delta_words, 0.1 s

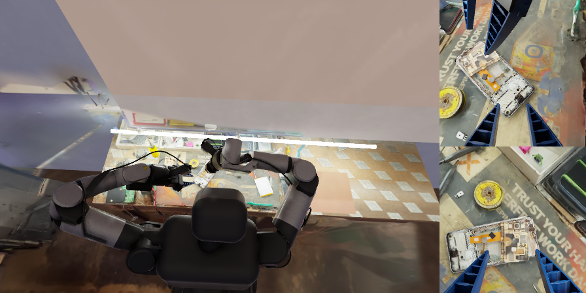R -38 1048 472, -31 91 28, 68 1 74, 56. L -136 1052 399, 72 67 18, 23 0 -97, 30. Camera 1116, 0 88 48, 100 0 0

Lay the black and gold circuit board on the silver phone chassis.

R right 1 up 3 away 2 tipaway 0 L right 1 near 1 tipaway 0 open 1
